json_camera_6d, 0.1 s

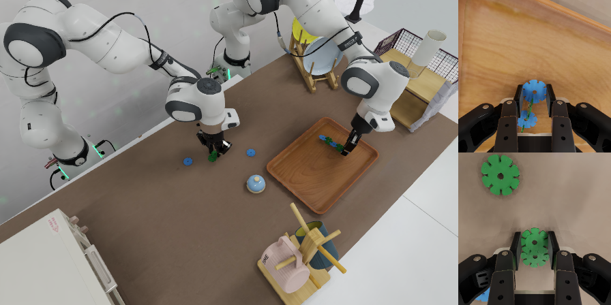R -53 -1 1136, 1 55 83, 87 41 -28, 32. L 433 -10 1108, -19 68 71, -49 56 -67, 32. Camera 957, -1 -55 -83
{"right": {"position": [-0.053, -0.001, 1.136], "rotation": [0.499, -0.728, 0.471, 0.867, 0.410, -0.285], "gripper": 0.032}, "left": {"position": [0.433, -0.010, 1.108], "rotation": [0.852, 0.470, -0.231, -0.490, 0.558, -0.670], "gripper": 0.032}}

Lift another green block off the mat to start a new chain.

{"right": {"position": [-0.056, -0.010, 1.122], "rotation": [0.499, -0.722, 0.480, 0.867, 0.412, -0.282], "gripper": 0.026}, "left": {"position": [0.433, -0.009, 1.108], "rotation": [0.852, 0.470, -0.231, -0.490, 0.558, -0.670], "gripper": 0.000}}
